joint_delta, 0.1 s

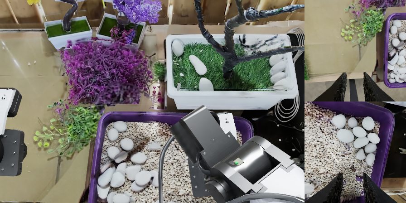R joints 36 77 51 -50 17 27, 241 -114 103, 35 -11 -93, 10 -98 15, 31. L joints 7 67 58 -61 10 9, 251 234 169, 36 -12 -93, -8 -99 10, 26. Camera 36 6 762, 46 0 -89, 0 -100 0

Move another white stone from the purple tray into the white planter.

R498419332663526637499 L500500500500500500501
